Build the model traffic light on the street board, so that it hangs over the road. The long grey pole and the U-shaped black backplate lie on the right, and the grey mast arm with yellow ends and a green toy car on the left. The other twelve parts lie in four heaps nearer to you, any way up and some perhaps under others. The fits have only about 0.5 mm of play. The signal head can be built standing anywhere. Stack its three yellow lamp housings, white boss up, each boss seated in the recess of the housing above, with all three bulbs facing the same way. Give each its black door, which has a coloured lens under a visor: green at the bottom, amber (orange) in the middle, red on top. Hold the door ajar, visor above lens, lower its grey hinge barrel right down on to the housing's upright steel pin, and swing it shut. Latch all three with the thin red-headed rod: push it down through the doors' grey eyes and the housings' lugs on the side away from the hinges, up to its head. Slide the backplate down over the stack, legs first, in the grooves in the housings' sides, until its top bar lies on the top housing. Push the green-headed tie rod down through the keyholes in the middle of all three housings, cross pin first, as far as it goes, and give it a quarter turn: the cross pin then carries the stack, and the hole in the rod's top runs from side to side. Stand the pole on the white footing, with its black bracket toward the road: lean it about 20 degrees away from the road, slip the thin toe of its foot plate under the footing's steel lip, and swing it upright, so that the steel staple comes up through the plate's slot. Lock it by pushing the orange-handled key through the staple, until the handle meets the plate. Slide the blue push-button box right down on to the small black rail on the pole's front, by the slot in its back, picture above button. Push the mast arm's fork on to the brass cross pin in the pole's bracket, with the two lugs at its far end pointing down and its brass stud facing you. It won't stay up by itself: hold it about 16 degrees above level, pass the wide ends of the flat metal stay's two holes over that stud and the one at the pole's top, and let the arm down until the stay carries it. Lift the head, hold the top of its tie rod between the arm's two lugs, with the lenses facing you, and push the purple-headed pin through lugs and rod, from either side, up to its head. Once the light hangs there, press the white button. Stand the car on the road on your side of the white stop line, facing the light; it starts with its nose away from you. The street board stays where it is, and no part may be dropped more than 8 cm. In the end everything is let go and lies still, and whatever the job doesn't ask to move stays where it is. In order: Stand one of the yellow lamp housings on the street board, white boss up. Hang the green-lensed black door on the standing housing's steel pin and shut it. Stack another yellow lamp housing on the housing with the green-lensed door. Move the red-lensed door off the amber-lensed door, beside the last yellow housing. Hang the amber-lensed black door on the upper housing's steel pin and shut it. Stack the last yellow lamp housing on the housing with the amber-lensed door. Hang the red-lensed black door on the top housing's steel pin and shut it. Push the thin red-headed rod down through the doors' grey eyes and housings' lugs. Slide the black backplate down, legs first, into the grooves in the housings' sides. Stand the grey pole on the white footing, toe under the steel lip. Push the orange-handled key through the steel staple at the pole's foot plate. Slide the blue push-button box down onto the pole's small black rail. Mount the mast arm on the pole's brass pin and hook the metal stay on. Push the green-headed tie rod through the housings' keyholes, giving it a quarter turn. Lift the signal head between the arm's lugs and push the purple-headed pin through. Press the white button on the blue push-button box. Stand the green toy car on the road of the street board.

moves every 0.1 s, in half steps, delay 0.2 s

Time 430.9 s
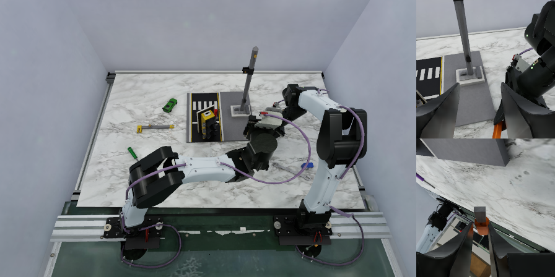C560 R553692359439579490576554464015 L548652359515499599599499485048

L517606476493510546500
L515618480494512552500
L513630476495514558500
L513638472494518565500
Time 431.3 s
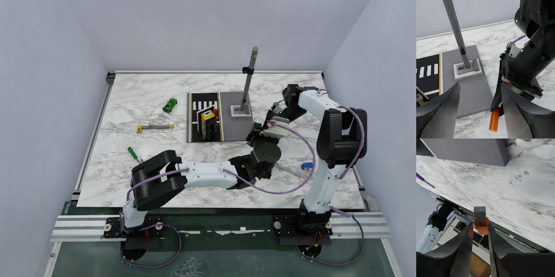C560 R553692359439579490576554464015 L550658354519502598598510481048

L511650463494524570500
L508658461494526574500
L501650462494522565500
L498636468493518554500
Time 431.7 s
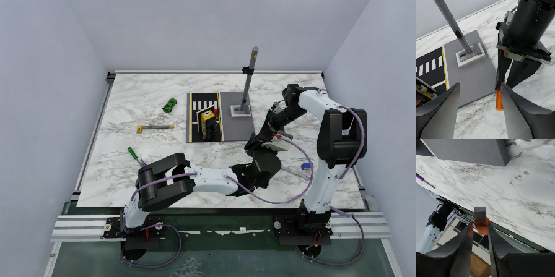C560 R553692359439579490576554464015 L550672349525508596591533473048

L498602479494512538500
L499574489495508527500
L501554497496506520500
L500552500495504518500
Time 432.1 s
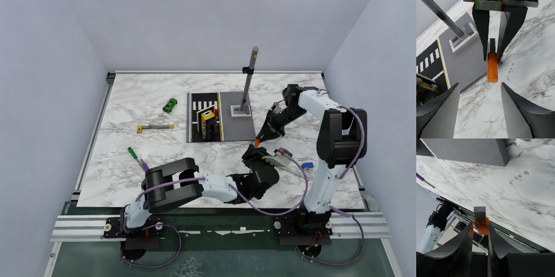C560 R553692359439579490576554464015 L550683345529514595582547468048

L499552498494504516500
L499552498494504516500
L499548498496502515500
L497536499497502512500
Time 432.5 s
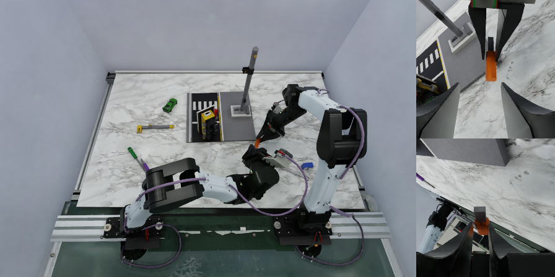C560 R553692359439579490576554464015 L550685345530515594580549466048

L498516501499500507500
hold
L499492503
L499492503
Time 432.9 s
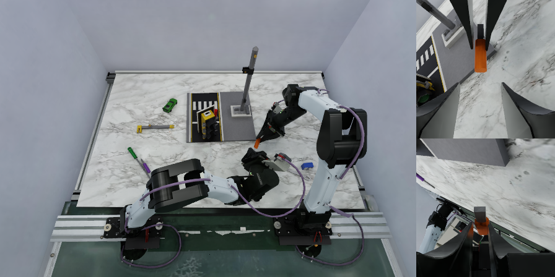C560 R553692359439579490576554464015 L550690345530519594577554465048

L501492502
L501492502
L501492502
L501492502
L501492502
L501494502
L501494502
L507498514497500499500
L513502527496498502500
L521502539
L524504553497498499500
L514518551496496502500
